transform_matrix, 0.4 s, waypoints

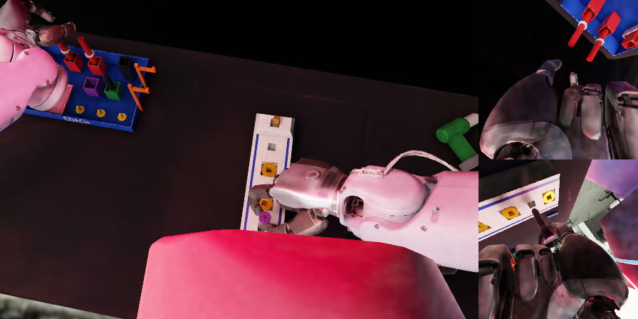R 308 11 124, -28 41 -87, -82 -58 -1, 17, tips -49 -75 197, -46 -101 197, -28 -75 101, -8 -76 93, 11 -84 84. L 618 435 175, 60 -19 -78, 31 95 1, 32, tips -49 74 196, -47 114 194, -28 79 96, -7 80 91, 13 87 82. Camera 172 37 790, 34 4 -94, 13 -99 0
right matrix: 0.507 -0.815 -0.279 0.308 -0.703 -0.579 0.414 0.011 -0.499 -0.013 -0.867 0.124; gripper: 0.017; thumb: -0.049 -0.075 0.197; index: -0.046 -0.101 0.197; middle: -0.028 -0.075 0.101; ring: -0.008 -0.076 0.093; little: 0.011 -0.084 0.084
left matrix: -0.736 0.310 0.602 0.618 0.246 0.951 -0.188 0.435 -0.631 0.010 -0.776 0.175; gripper: 0.032; thumb: -0.049 0.074 0.196; index: -0.047 0.114 0.194; middle: -0.028 0.079 0.096; ring: -0.007 0.080 0.091; little: 0.013 0.087 0.082

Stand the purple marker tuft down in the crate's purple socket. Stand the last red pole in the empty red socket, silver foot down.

right matrix: 0.424 -0.880 -0.215 0.335 -0.560 -0.441 0.701 0.038 -0.711 -0.177 -0.680 0.194; gripper: 0.000
left matrix: -0.736 0.311 0.601 0.618 0.246 0.951 -0.190 0.435 -0.630 0.009 -0.776 0.175; gripper: 0.035; thumb: -0.049 0.075 0.196
